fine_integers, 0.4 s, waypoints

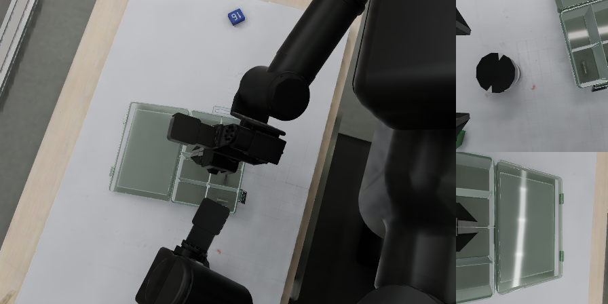R 298 5 64, 48 5 -88, 10 -100 0, 1. L 243 239 127, 0 0 -100, -99 16 0, 84. Camera 176 216 1103, 7 -22 -97, -96 -29 0
29812,539,6404,-30150,-1441,-7763,62,24331,23868,12714,-20360,23923,48,8350

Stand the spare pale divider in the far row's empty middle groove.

29429,424,5604,-30194,-1466,-7666,0,24276,23874,12723,-20360,23913,64,8480
